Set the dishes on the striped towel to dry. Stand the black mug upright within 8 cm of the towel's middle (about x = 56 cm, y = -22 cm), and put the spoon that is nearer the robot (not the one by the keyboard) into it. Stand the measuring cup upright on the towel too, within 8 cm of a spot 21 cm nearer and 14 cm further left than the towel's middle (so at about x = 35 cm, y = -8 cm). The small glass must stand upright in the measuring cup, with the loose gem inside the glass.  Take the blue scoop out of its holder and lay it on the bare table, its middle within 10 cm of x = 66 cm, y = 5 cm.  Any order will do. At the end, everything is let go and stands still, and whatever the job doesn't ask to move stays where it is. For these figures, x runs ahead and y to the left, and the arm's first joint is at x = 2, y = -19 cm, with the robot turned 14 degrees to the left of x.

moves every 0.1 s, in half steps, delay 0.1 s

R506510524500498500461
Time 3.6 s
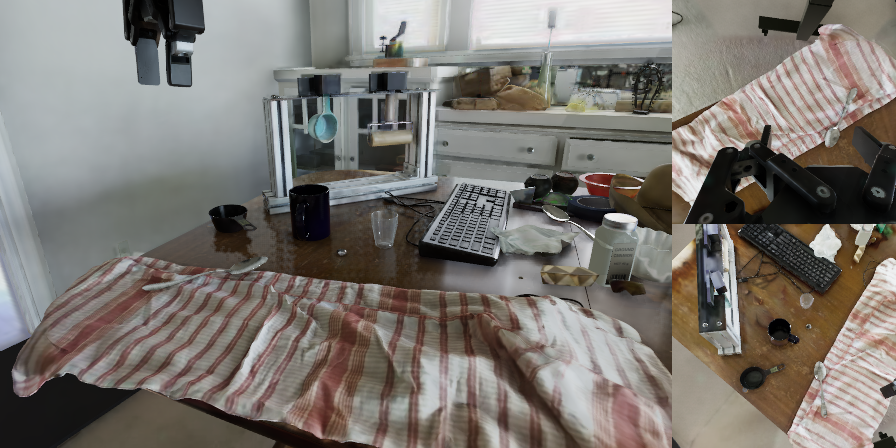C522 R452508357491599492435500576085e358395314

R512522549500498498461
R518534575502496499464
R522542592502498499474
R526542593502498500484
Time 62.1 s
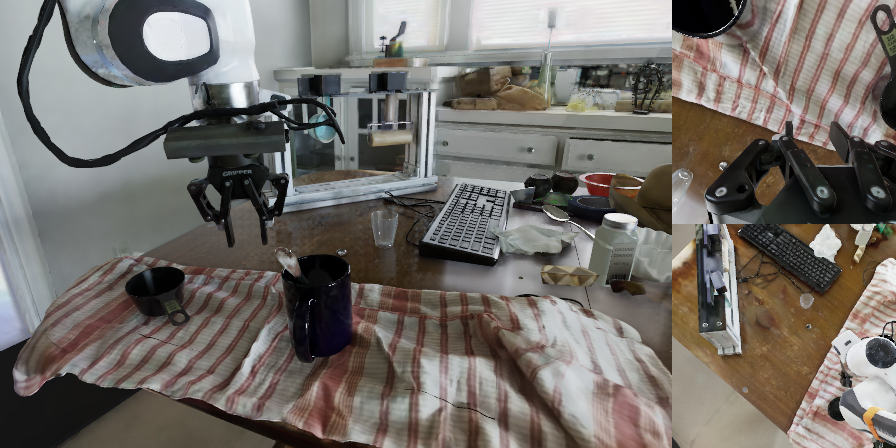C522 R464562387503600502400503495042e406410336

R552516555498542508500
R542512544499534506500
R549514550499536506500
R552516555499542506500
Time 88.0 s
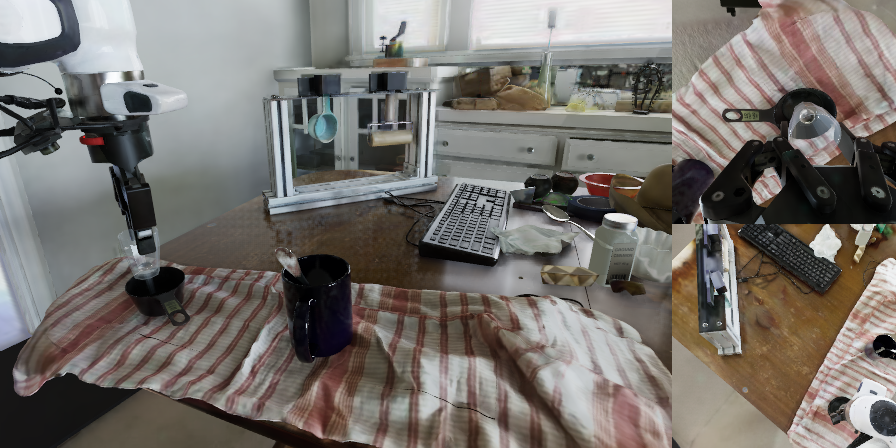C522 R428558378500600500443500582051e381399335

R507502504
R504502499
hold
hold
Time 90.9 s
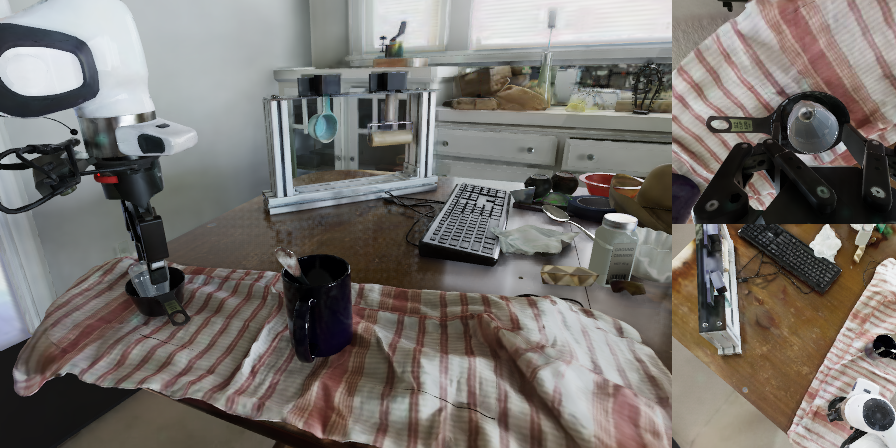C522 R429570378500600501442499582067e394405344

R500446500
R515410514500492498500
R528380528503482497500
R550372548506466493500
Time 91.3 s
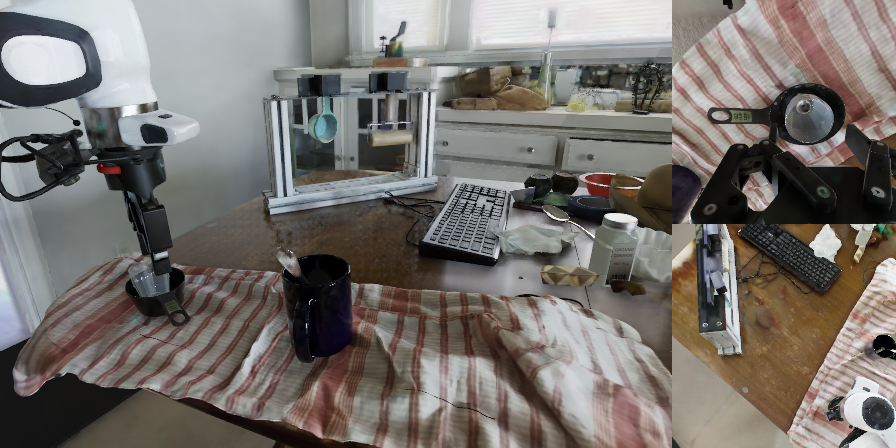C522 R431566380500600501441499581072e390403341

R565376560508454492500
R565400560508452494513
R560424557505454495513
R551446550505460497510
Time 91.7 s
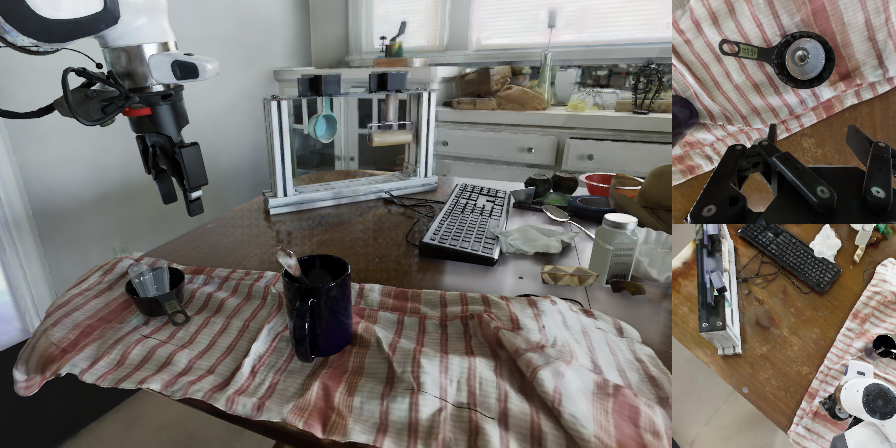C522 R441549391506600506426500568079e381399335

R549456550507460498500
R550458554506458500500
R549464552506460500500
R552466557508460500500
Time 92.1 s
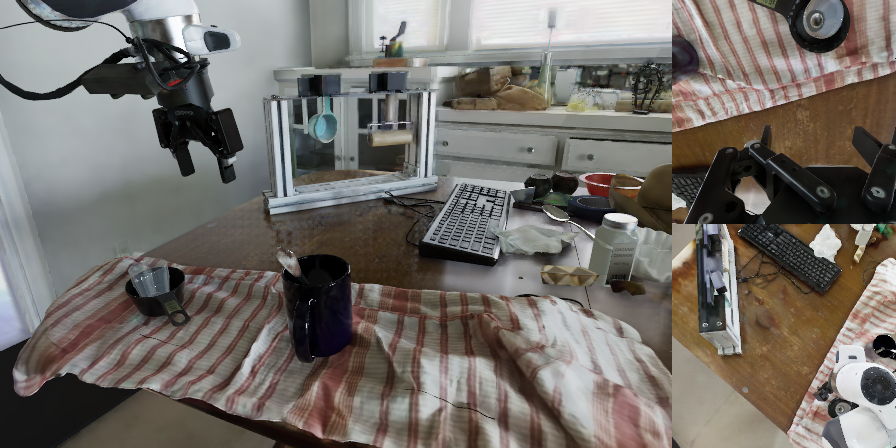C522 R449542399508599511415501552085e381399335

R555468560511460499500
R551470559513462499500
R554468561515464500500
R556466564518462501500
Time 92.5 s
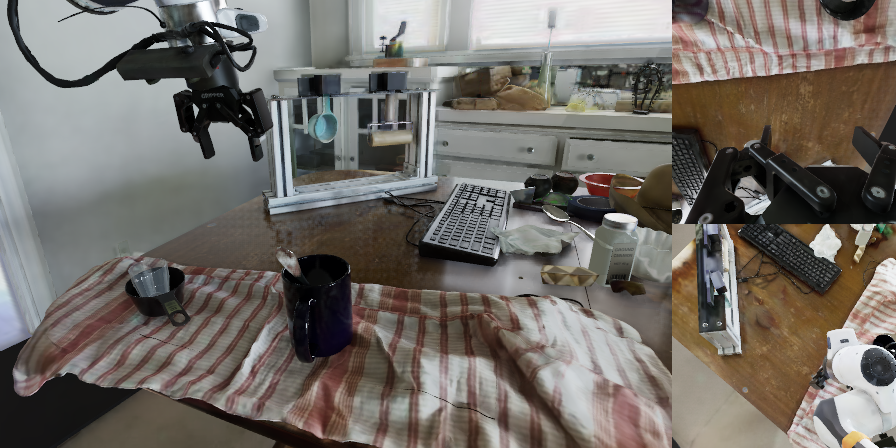C522 R457537407509598518407502537085e384400337

R552466561518464501500
R553464565523464500500
R555464568525464500500
R550466564525468500500
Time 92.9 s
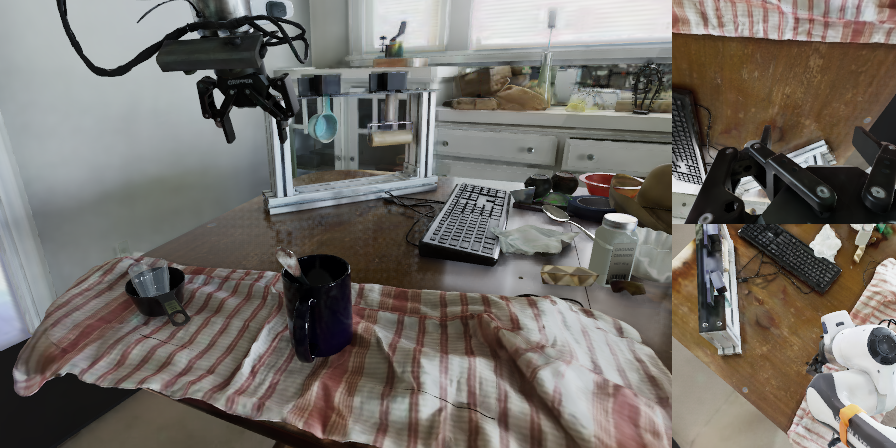C522 R466532416508596528402502522085e388402339

R553464567529468501500
R554460572533466500500
R547464566531470502500
R552460569534470503500
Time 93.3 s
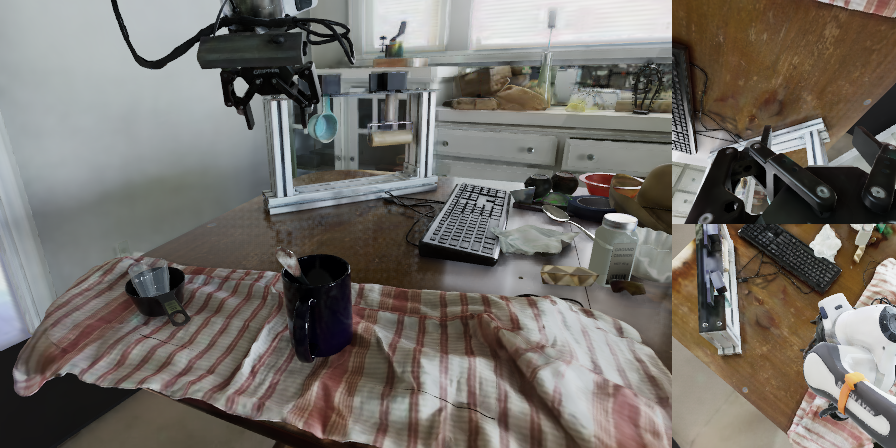C522 R473527424505592540400501509085e393404340

R553458574539470502500
R547462566534474503500
R551458569538474504500
R553454576544472505500
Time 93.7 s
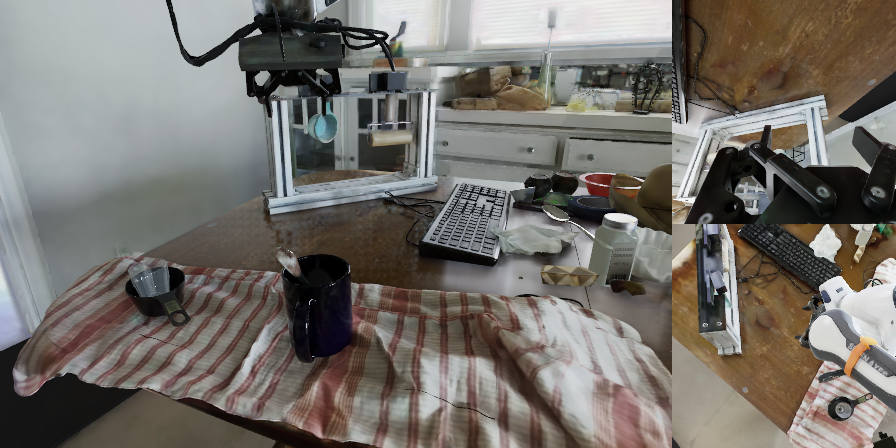C522 R481523432499585553400500497085e400407340

R545458567540476504500
R550454571543476503500
R552452577547474504500
R542454571540478504500
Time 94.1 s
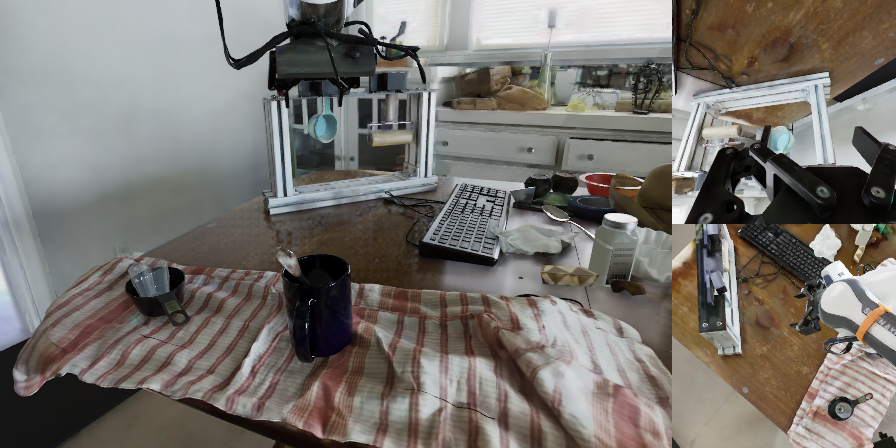C522 R487520439491576565401499487085e408412340

R546452578546478506500
R548448585550476507500
R541450573544480507500
R546450580547480508500
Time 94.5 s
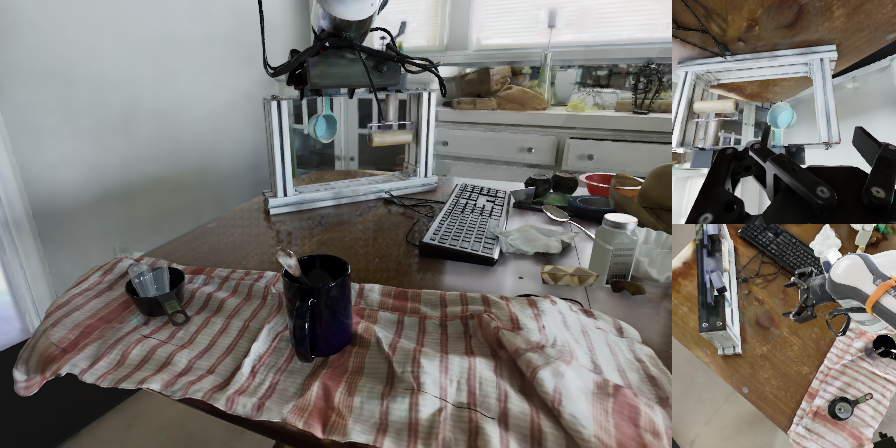C522 R492517448482564574403498478085e417420340

R548446587551478509500
R538448576546482508500
R539450582549482509500
R537450582549484509500
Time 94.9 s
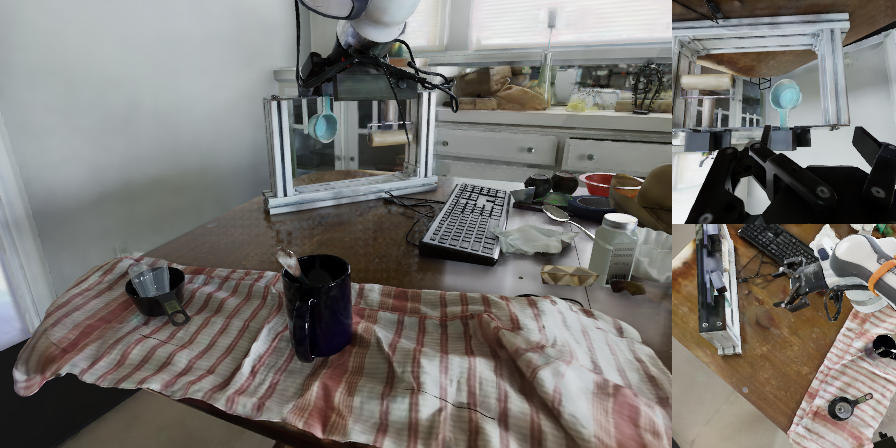C522 R496515458472551581405497469085e426431342

R533448579547486508500
R531452574546488508500
R524454566540490506500
R520454559536492505500
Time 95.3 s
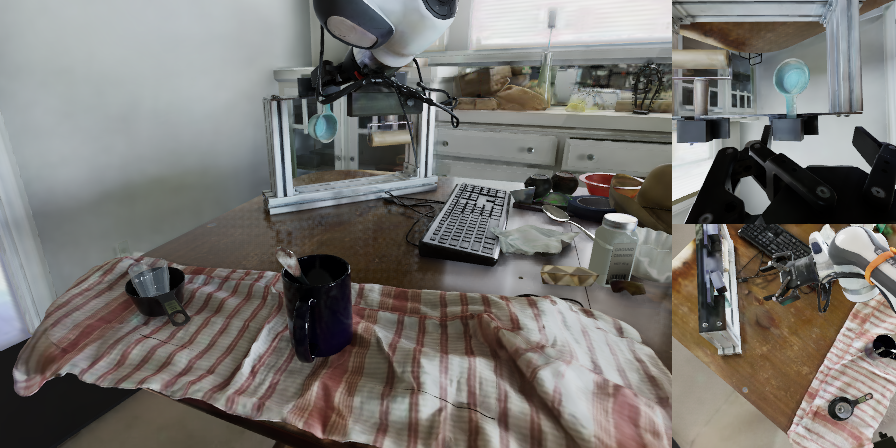C522 R498514467464537586407497463085e433444344

R518454552532494504500
R516452543529496501500
R515450537527496501500
R514448533527496501500
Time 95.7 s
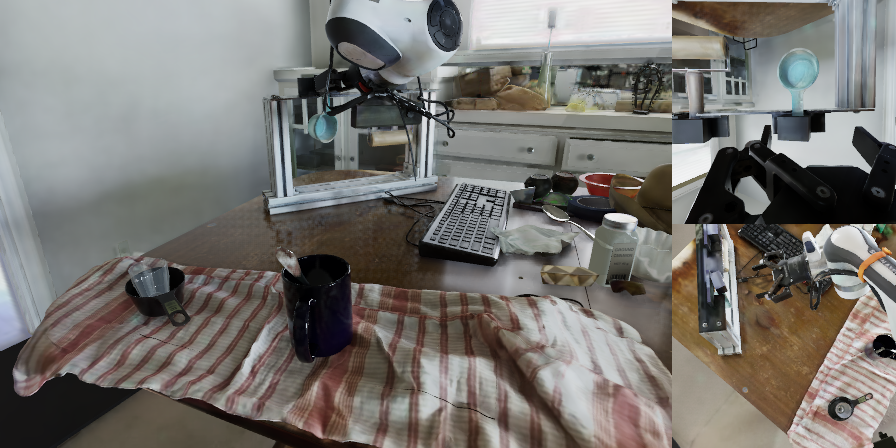C522 R499515473461529587408497460085e435454347

R513448530526496503500
R513448528524496502500
R514450524522498502500
R514448518520498501500
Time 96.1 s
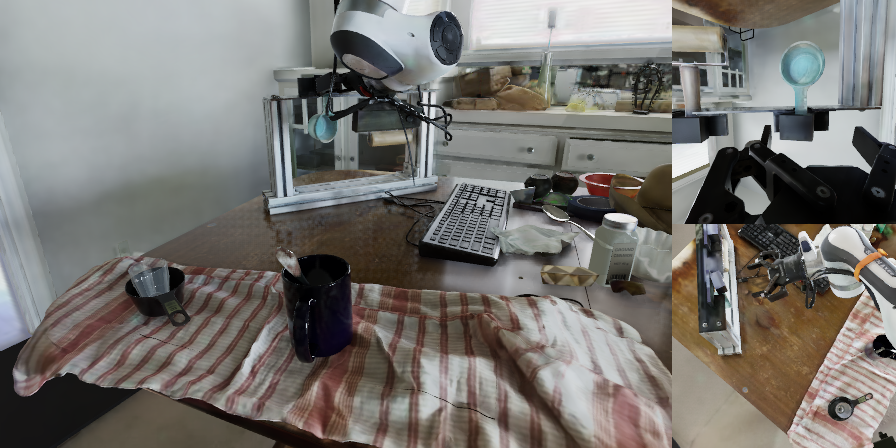C522 R498515476459524588409497458085e436459349

R514448512518500501500
R513446507516500500500
R513446505515500500500
R511444505515500500500
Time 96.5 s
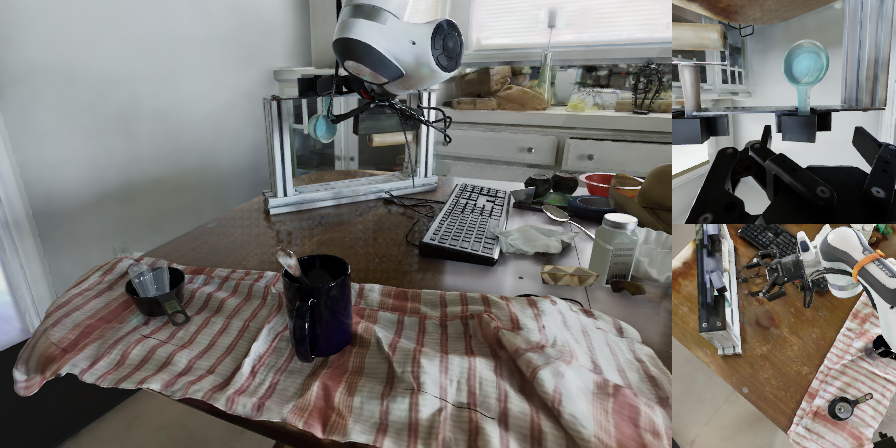C522 R499515478459522588409498458085e436462351

R510454502513500499500
R506470500509500498500
R503488497
R501498496
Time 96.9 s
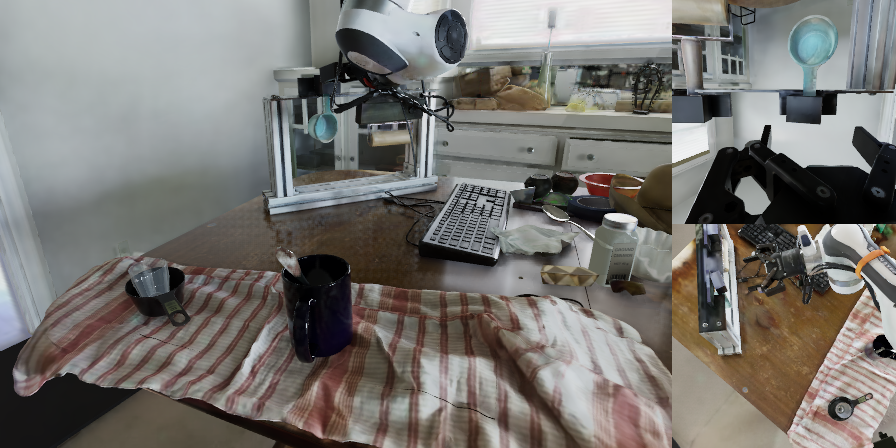C522 R500509479459518589409500458085e436462351

R499504496
R499504498
R498502500
hold
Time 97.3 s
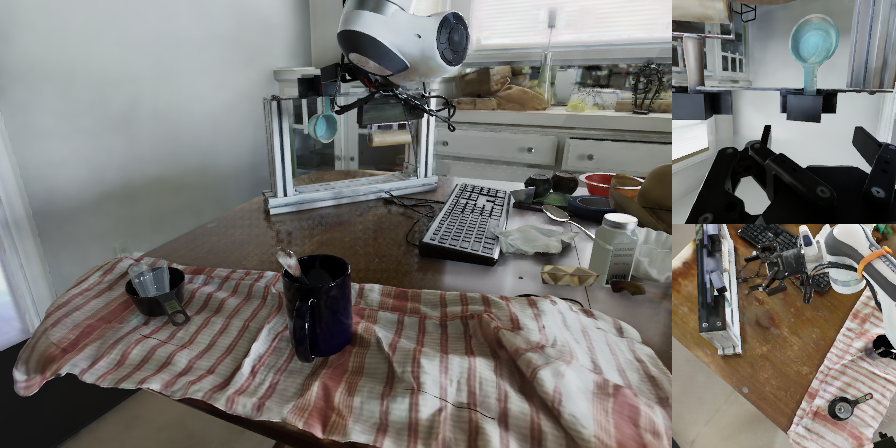C522 R501509478459517590409501458085e436462350

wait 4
R489504520
R477508542
R468514562
R464520575498500500500
R472522577
